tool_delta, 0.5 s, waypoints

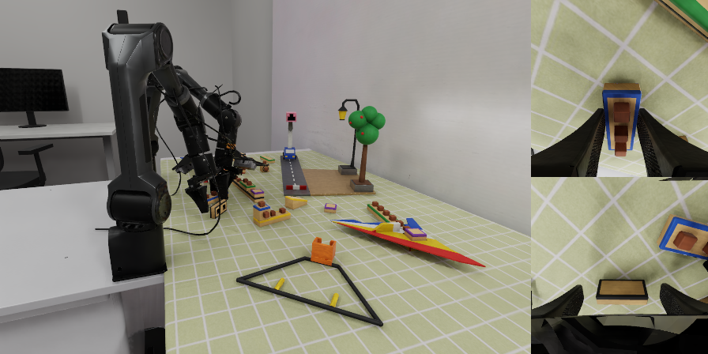R -136 287 737, 24 96 -11, 36 2 93, 95. L -142 297 855, -17 96 -22, 81 1 -58, 31. Camera 319, 0 28 96, 100 -1 0

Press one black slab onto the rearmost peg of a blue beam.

R499499517500500501459 L499499503500501500469
